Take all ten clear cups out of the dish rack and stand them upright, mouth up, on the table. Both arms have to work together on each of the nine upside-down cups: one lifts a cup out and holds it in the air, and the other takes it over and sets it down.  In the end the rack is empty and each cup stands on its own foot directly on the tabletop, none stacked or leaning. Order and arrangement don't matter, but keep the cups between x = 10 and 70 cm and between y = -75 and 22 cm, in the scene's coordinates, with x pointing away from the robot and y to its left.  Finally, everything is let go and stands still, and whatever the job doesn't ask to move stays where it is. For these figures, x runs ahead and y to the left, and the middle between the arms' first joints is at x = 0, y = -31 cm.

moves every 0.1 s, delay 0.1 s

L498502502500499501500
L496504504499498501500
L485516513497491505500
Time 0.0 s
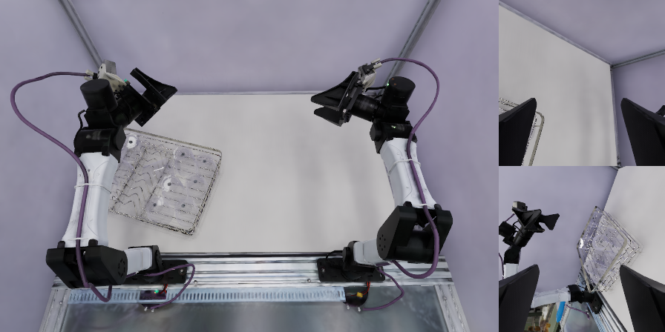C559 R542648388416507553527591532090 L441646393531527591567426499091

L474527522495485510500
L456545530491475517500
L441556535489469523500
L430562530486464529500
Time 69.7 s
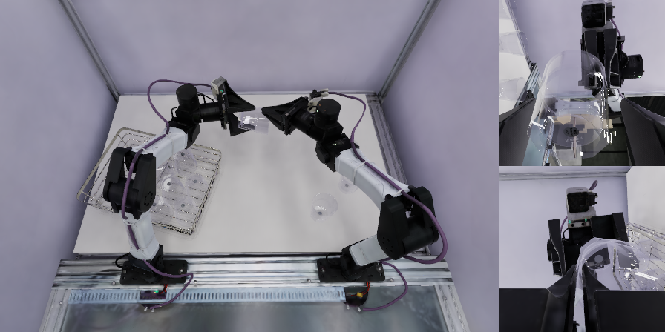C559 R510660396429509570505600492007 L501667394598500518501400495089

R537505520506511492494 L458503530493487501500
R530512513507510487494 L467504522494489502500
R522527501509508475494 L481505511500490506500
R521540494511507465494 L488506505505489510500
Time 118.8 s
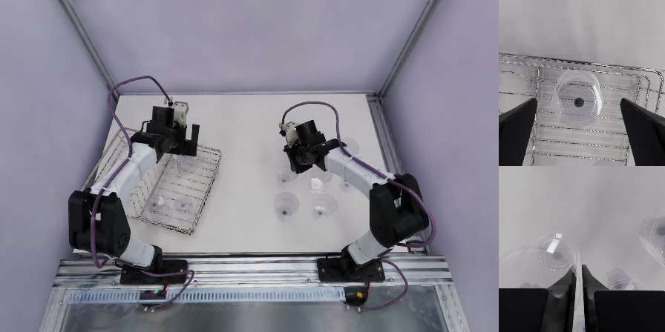C559 R535719379469584544585505552007 L442705392511575565598501483089

R501517497495500498494 L500546499486500502500
R501512498496500499494 L500533498490500502500
R500507498 L500520498494500501500
R500505499 L500506499
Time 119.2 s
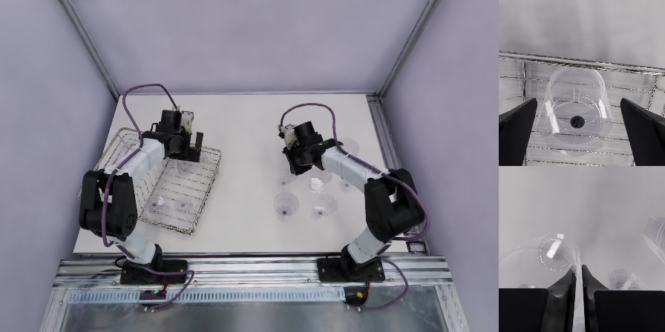C559 R535723379470586541586505551007 L442719391509584554599501483089

R500503499
R500503499
R500503498
R501503498
R500502499
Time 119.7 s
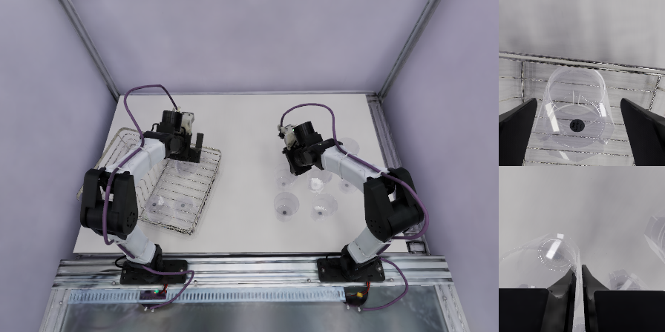C559 R535723379470586540586506551007 L442720391509584554599501483089

R501502499
R501502499
hold
hold
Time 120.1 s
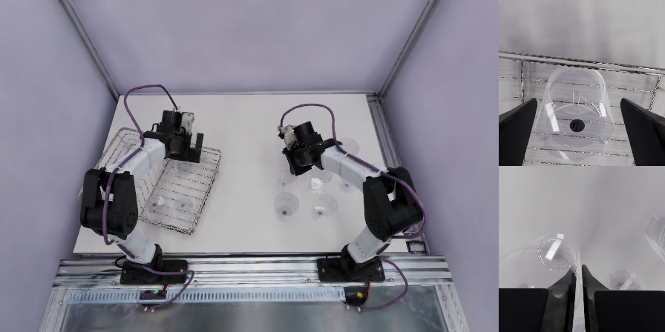C559 R535724379470587540586506551007 L442720391509584554599501483089

hold
R500500499500500500524 L500500500500501500460
R500499499501500500524 L500500500500501500460
R500489500504500501521 L500502496498501500460
R499478502507500502500 L499504492496501501460
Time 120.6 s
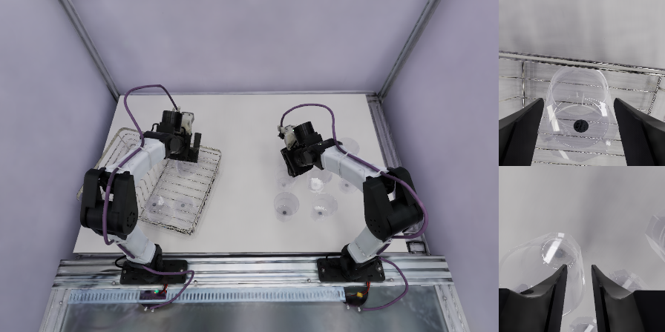C559 R535724379470587540586506551029 L442720391508584554599501483075

R499456502514500505500 L499502490496501501460
R499435502520500508500 L498501488496501501460
R500427500522500509500 L498488487498501500490
R502431496521500509500 L498475485501501499490
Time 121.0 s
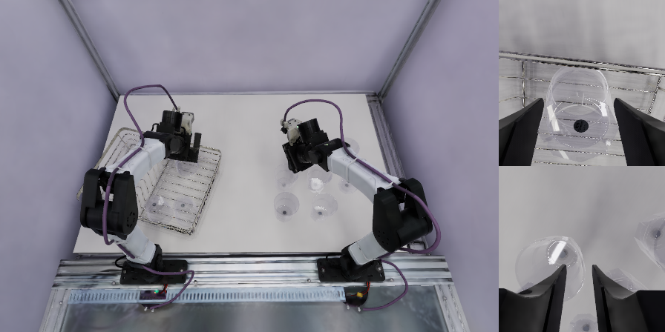C559 R535711380465579550585504552029 L442720391508584554599501483075

R500454497513502508500 L498453484509501498490
R498473499507504508500 L499430489518501497490
R492485506502508513500 L499415491525500496490
R486486512500512519500 L498411490527500495490
